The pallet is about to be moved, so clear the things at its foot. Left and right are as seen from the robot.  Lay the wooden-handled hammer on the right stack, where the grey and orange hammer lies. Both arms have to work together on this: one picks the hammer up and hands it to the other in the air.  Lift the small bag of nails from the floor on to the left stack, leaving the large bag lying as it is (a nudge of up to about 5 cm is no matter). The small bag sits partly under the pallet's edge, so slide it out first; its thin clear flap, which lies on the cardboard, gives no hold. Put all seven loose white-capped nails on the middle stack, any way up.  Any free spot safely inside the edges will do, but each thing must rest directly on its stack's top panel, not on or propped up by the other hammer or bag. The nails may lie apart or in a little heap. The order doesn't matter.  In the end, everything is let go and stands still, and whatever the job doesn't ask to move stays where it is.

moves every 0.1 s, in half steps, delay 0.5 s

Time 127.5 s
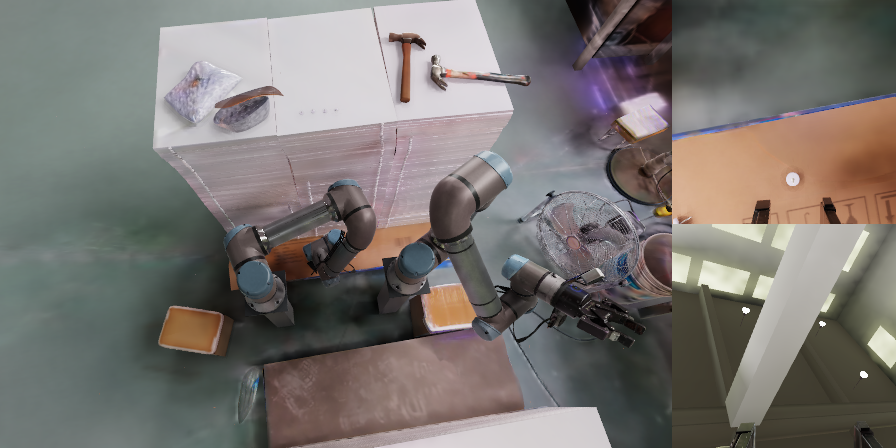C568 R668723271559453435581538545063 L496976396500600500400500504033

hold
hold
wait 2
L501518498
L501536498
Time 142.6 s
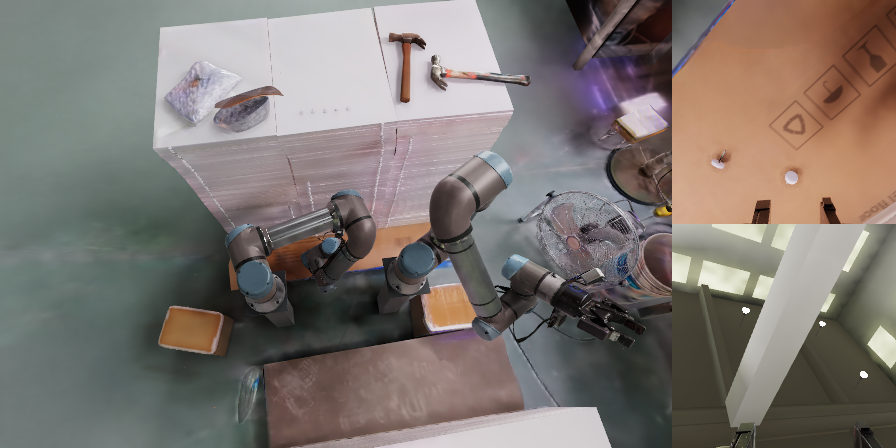C568 R668723271559453435581538545063 L508975412524592531421500561033

L503512502
L508524506
L513542512
L516556515
L518562519
L517564520
L516558519
L514552518
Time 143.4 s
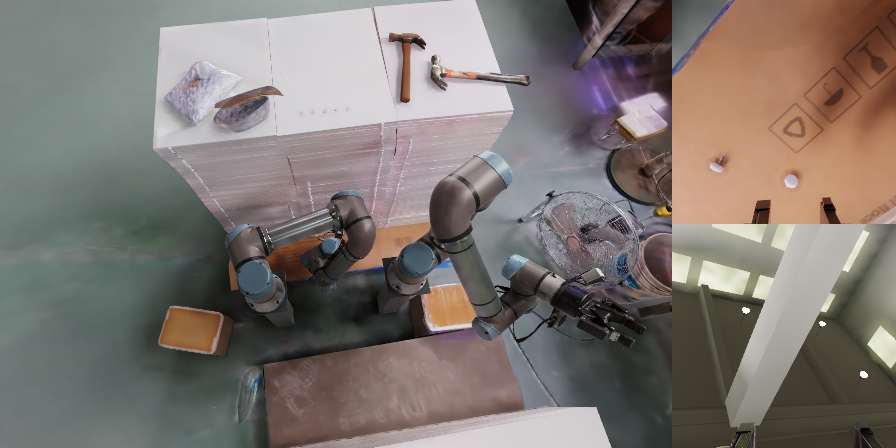C568 R668723271559453435581538545063 L508976412523592531421500561033

L511542516
L509534512
L506522509
L504514505
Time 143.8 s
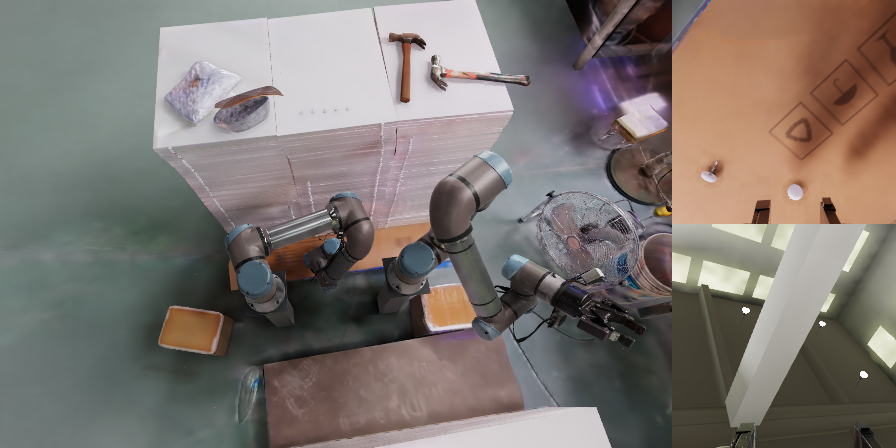C568 R668723271559453435581538545063 L510983414523592531421500561033

L500508503500500500468
L500504503500500500468
L499502502500500500468
hold
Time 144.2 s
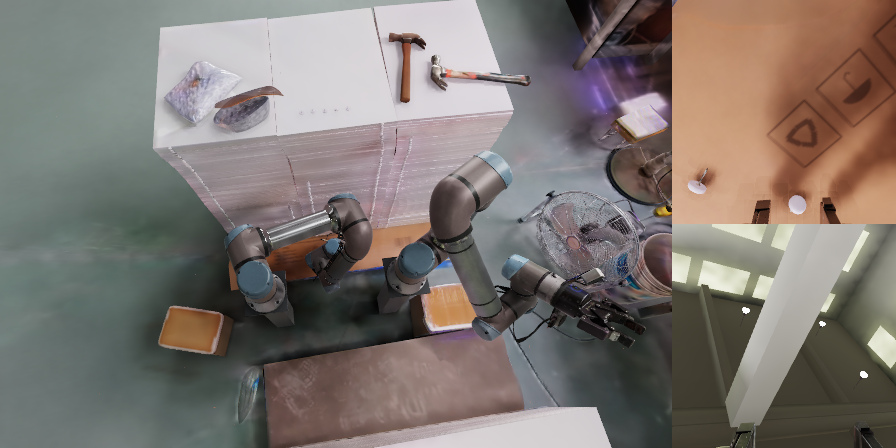C568 R668723271559453435581538545063 L511988416523592531421500561033

L500500500500500500480
L500500500500500500491
L498484499500500500491
L498468496500500500491
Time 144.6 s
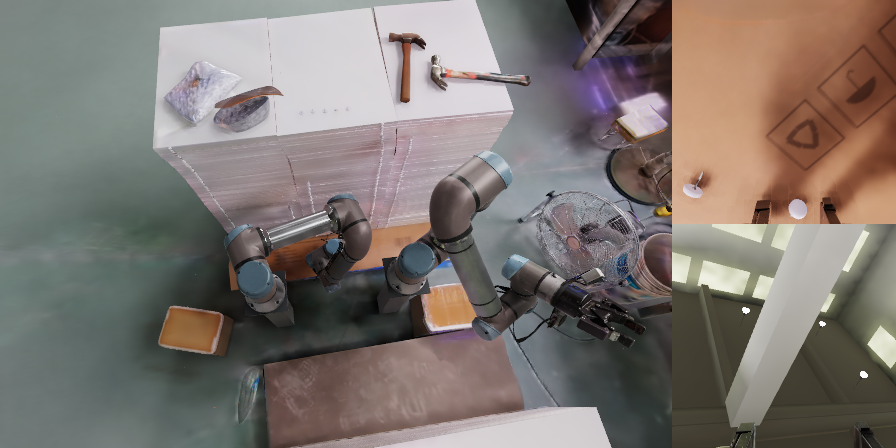C568 R668723271559453435581538545063 L512990416523592531421500561027

L496444492499498502491
L499422492
L498400489500496503491
L498382489499496504491
L498364489499496504491
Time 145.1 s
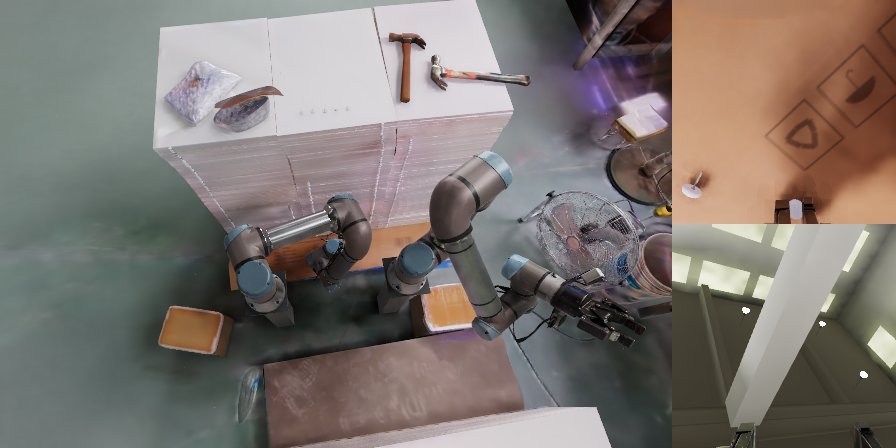C568 R668723271559453435581538545063 L511990416523592531421500561010

L498352489498496506491
L498352489496496505491
L500354490496494505491
L502364491498496503491
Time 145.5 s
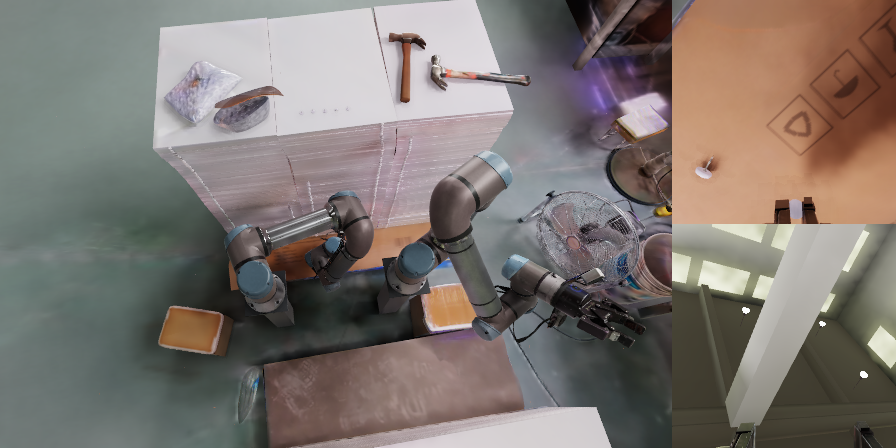C568 R668723271559453435581538545063 L511982415522593530420499560010

L503374492498496503491
L504408495
L502438497
L502464497
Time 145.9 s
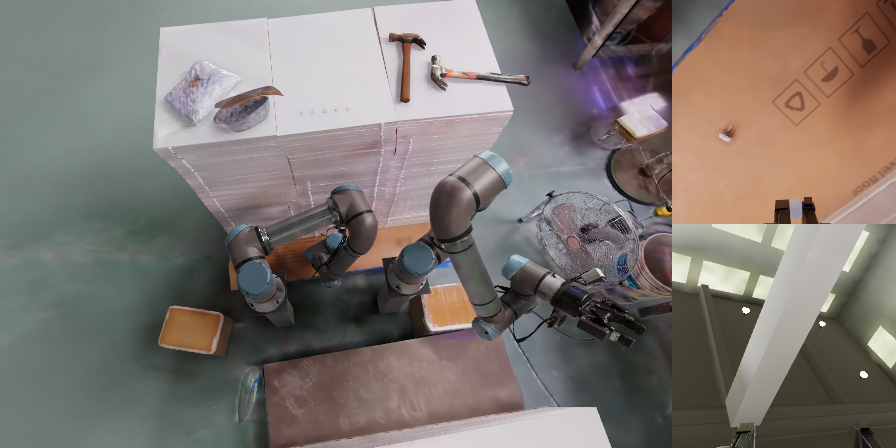C568 R668723271559453435581538545063 L510966414520593530419498559010

L501480498
L503488500
L503494500
hold
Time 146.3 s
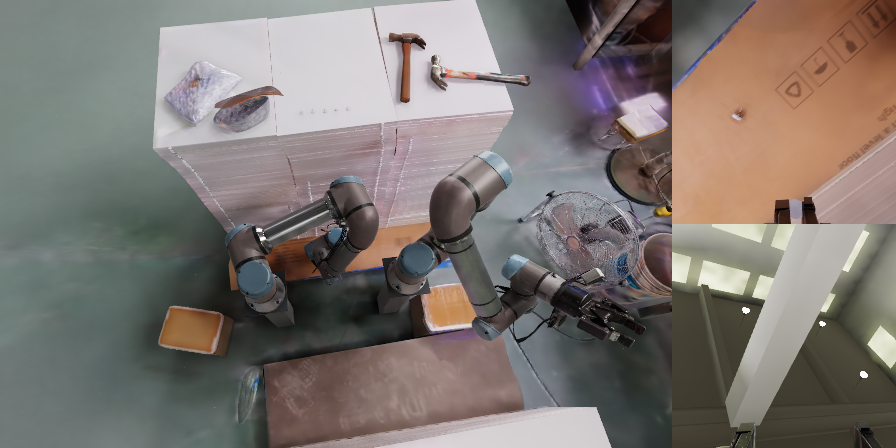C568 R668723271559453435581538545063 L510951413518594529418497558010

hold
hold
hold
L503470500502498501491
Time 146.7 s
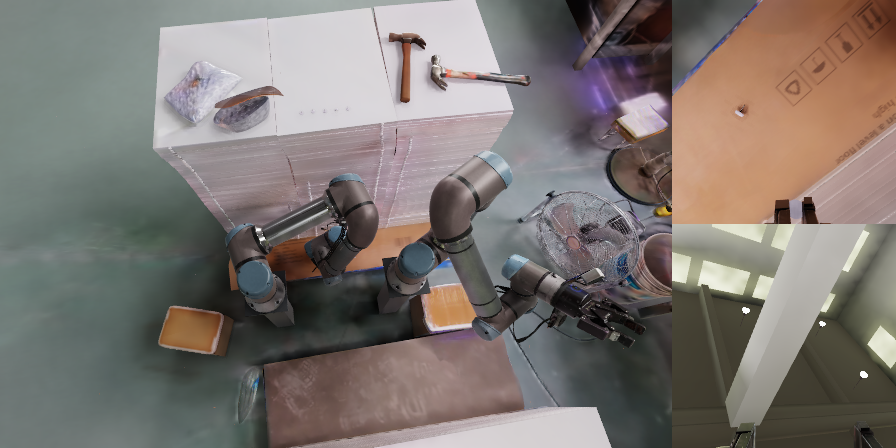C568 R668723271559453435581538545063 L510948413517594529418497557010

L506438499
L508394499500496503491
L511360498500494503491
L511330498499494504491
L512310497499494504491
L512296497499492504491
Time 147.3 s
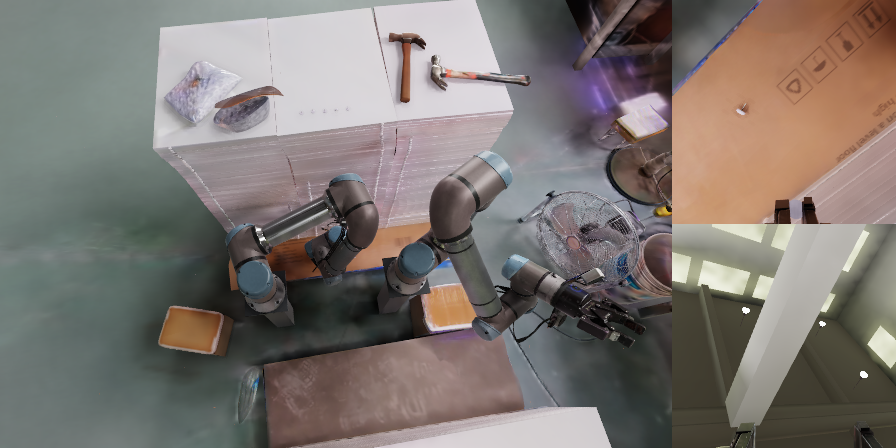C568 R668723271559453435581538545063 L511947413517594529418497557010

L511288498499492504491
L511286498499492502491
L510284497499492502491
L508282499499492502491
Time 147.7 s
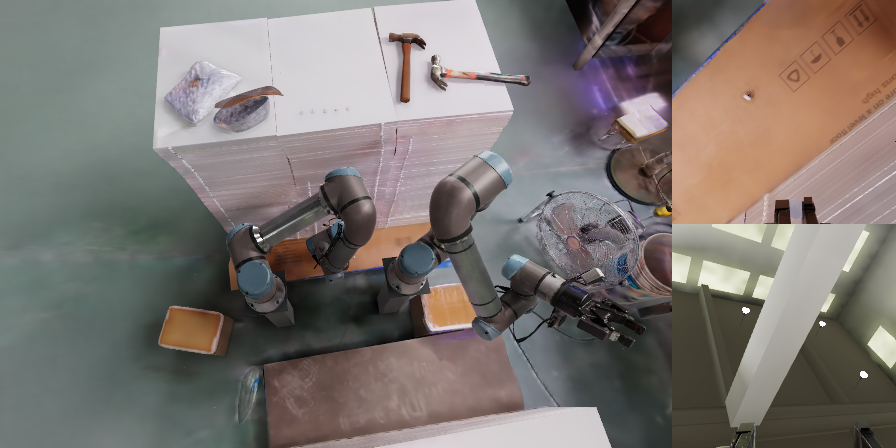C568 R668723271559453435581538545063 L513931413516594530417496555010

L507282498500492503491
L507282498502494501491
L507282498502494501491
L507282498502494501491
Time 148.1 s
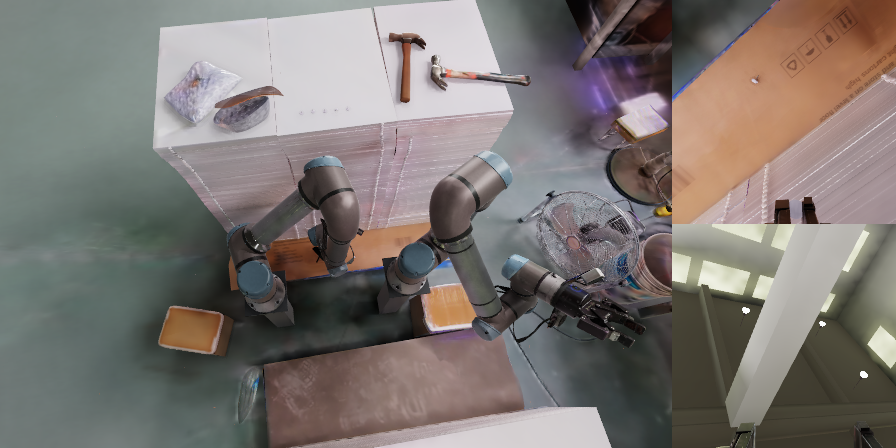C568 R668723271559453435581538545063 L514910413513594530415495553010

L507280500501492498491
L506280499501492498491
L506280499501492498491
L504278501503492500491
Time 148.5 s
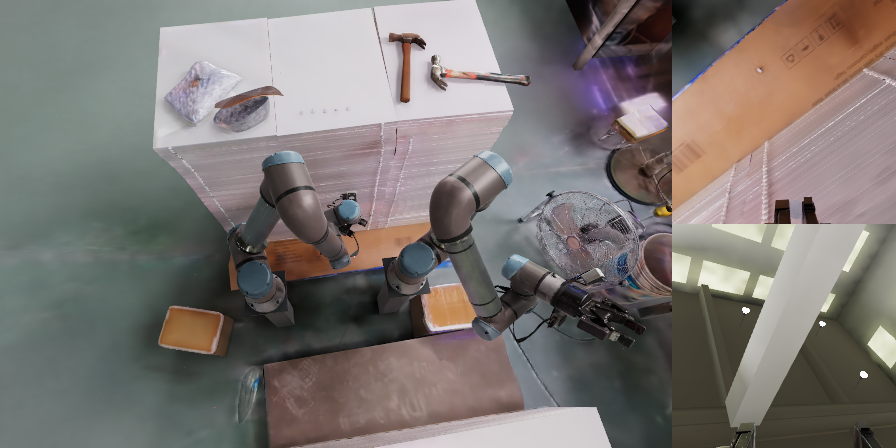C568 R668723271559453435581538545063 L516880413511595530414494550010

L504278501503494500491
L503278502503494500491
L503278502503494500491
L502278504502494497491
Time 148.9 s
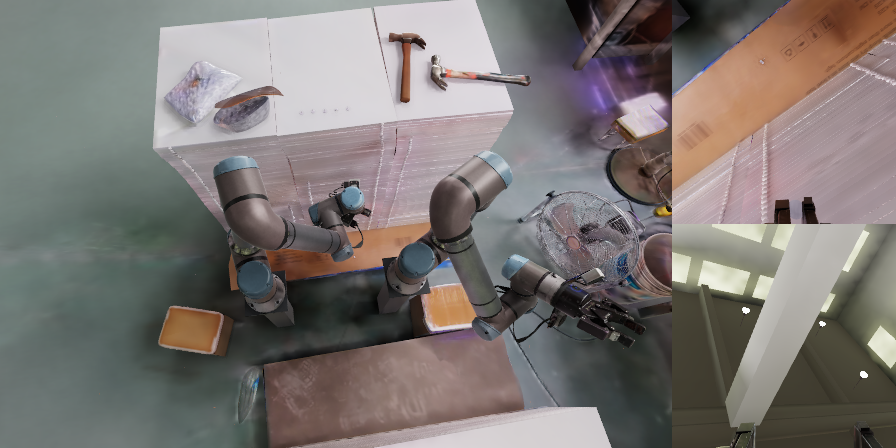C568 R668723271559453435581538545063 L517854413511594531412494548010

L501278506502494497491
L500280507502494497491
L498280509504492498491
L496280515504492498491
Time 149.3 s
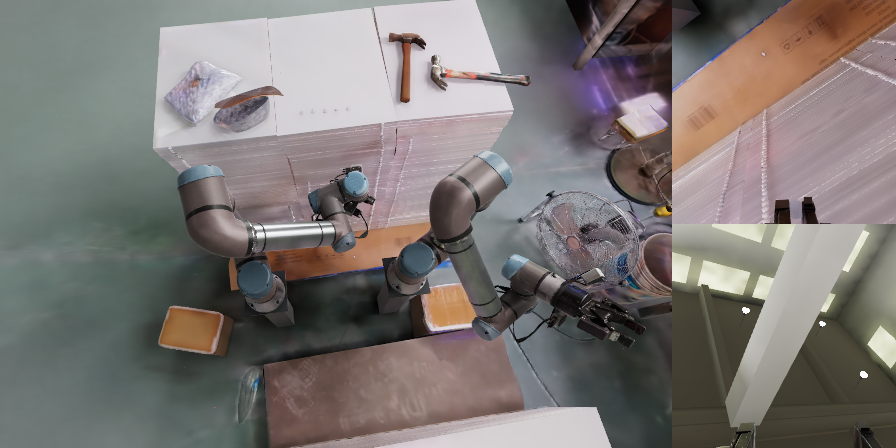C568 R668723271559453435581538545063 L518831413510594532411494545010

L497280520504492498491
L497280528504494498491
L495282536504494495491
L491290556504494495491
